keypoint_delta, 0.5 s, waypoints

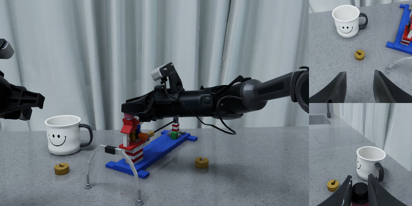R -59 207 730, -92 14 36, 36 -6 93, 17. L -246 170 559, 12 57 81, 99 1 -16, 32. Camera 369, 0 27 96, 100 0 0

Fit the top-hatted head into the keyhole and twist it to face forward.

R502503503508492524499496496 L498500500503498499504499500
